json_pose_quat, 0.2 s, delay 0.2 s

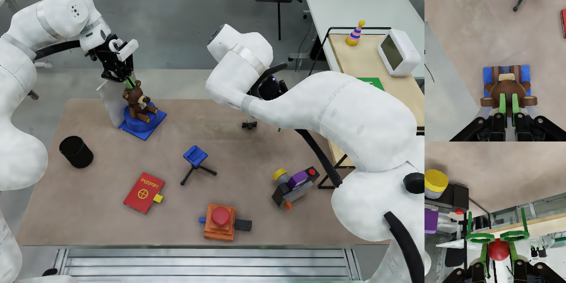R 515 -257 226, -19 -71 -68, 95 -31 5, 31. L 651 270 212, -21 -36 -91, -87 49 0, 9. Camera -2 3 879, 53 -2 -85, 0 -100 2
{"right": {"position": [0.515, -0.257, 0.226], "rotation": [0.254, 0.747, 0.531, -0.310], "gripper": 0.031}, "left": {"position": [0.651, 0.270, 0.212], "rotation": [0.186, 0.495, -0.842, 0.107], "gripper": 0.009}}

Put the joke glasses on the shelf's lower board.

{"right": {"position": [0.503, -0.313, 0.235], "rotation": [0.307, 0.695, 0.518, -0.393], "gripper": 0.000}, "left": {"position": [0.651, 0.269, 0.212], "rotation": [0.187, 0.495, -0.842, 0.107], "gripper": 0.000}}
